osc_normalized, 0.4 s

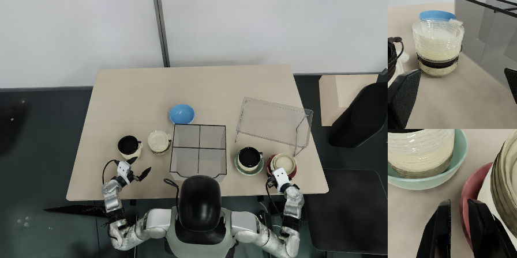R 254 -306 55, 77 36 -53, 50 -86 14, 17. L 256 261 110, 79 -59 -18, -58 -80 11, 82. Camera -122 11 1078, 50 3 -86, 5 -100 -1

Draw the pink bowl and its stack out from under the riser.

[-0.017, 0.032, 0.140, 0.006, -0.001, 0.019, 0.69, 0.000, 0.000, 0.000, 0.000, 0.000, 0.000, -1.00]
